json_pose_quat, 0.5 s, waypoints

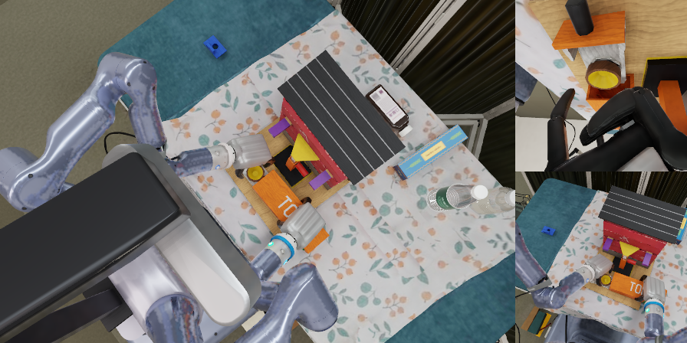R 356 -94 46, -1 58 -82, 100 3 1, 76, tips -36 49 130, -36 140 138, -33 84 80, -50 84 71, -68 90 65. L 346 60 61, -21 -60 -77, 97 -21 -11, 64, tips 47 49 130, 50 132 139, 39 83 80, 54 85 69, 70 91 59. Camera 247 -77 1108, 10 12 -99, 78 -62 0
{"right": {"position": [0.356, -0.094, 0.046], "rotation": [0.215, -0.663, -0.685, -0.212], "gripper": 0.076, "thumb": [-0.036, 0.049, 0.130], "index": [-0.036, 0.140, 0.138], "middle": [-0.033, 0.084, 0.080], "ring": [-0.050, 0.084, 0.071], "little": [-0.068, 0.090, 0.065]}, "left": {"position": [0.346, 0.060, 0.061], "rotation": [0.170, 0.722, 0.605, -0.290], "gripper": 0.064, "thumb": [0.047, 0.049, 0.130], "index": [0.050, 0.132, 0.139], "middle": [0.039, 0.083, 0.080], "ring": [0.054, 0.085, 0.069], "little": [0.070, 0.091, 0.059]}}

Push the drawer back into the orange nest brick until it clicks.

{"right": {"rotation": [0.215, -0.664, -0.684, -0.212], "gripper": 0.030}, "left": {"position": [0.345, 0.124, 0.074], "rotation": [0.234, 0.682, 0.602, -0.343], "gripper": 0.038, "thumb": [0.047, 0.061, 0.130], "index": [0.050, 0.121, 0.137]}}
